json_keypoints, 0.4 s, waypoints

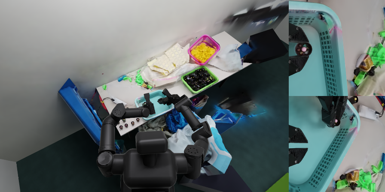R 609 -113 113, 34 58 -74, 87 -50 1, 11. L 592 19 74, 59 17 -79, 28 -96 0, 27. Camera -103 25 1388, 51 0 -86, 1 -100 0
{"right": {"points": [568.6, -182.3, 202.5, 595.5, -105.1, 113.2, 622.5, -120.6, 113.4]}, "left": {"points": [521.0, -1.4, 168.6, 598.4, -3.1, 74.0, 585.3, 42.0, 74.1]}}

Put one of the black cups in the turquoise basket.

{"right": {"points": [568.3, -181.9, 202.1, 595.3, -105.0, 112.8, 621.6, -120.1, 112.9]}, "left": {"points": [521.8, -0.6, 159.3, 597.6, 2.9, 64.6, 587.2, 37.9, 64.6]}}
